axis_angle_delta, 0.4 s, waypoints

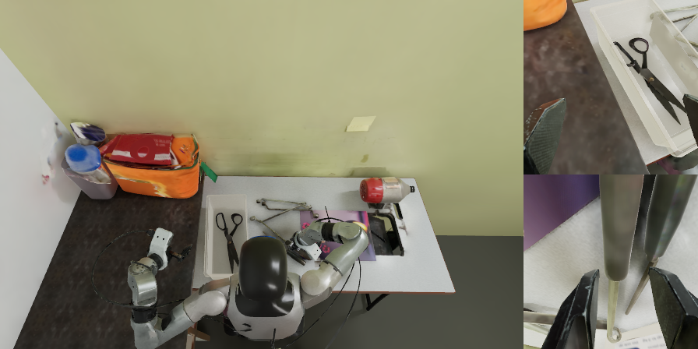R 232 -119 40, 15 25 -96, -80 60 3, 34. L 161 280 255, 73 -33 -60, -37 -93 5, 82. Camera -152 21 1124, 56 -1 -83, 0 -100 1

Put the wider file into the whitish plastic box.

right position: 0.4 0.6 -2.2; rotation: -0.23 -0.67 0.70 0.4; gripper: 3.4
left position: 0.0 0.0 0.0
